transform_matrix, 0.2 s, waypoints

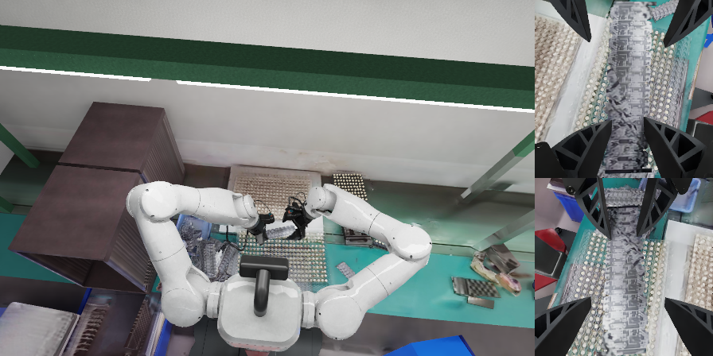R 346 -81 301, -12 46 -88, 97 26 1, 73. L 317 12 286, 8 -35 -93, -95 -31 4, 40. Camera -166 -7 1457, 54 2 -84, 9 -100 3
right matrix: -0.230 0.966 -0.116 0.346 0.852 0.257 0.456 -0.081 0.471 0.006 -0.882 0.301; gripper: 0.073
left matrix: 0.306 -0.949 0.075 0.317 -0.883 -0.313 -0.349 0.012 0.355 0.040 -0.934 0.286; gripper: 0.040

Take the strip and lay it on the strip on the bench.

right matrix: -0.230 0.966 -0.116 0.346 0.852 0.258 0.456 -0.081 0.471 0.006 -0.882 0.301; gripper: 0.074
left matrix: 0.306 -0.949 0.080 0.319 -0.880 -0.314 -0.355 0.011 0.362 0.039 -0.931 0.291; gripper: 0.027
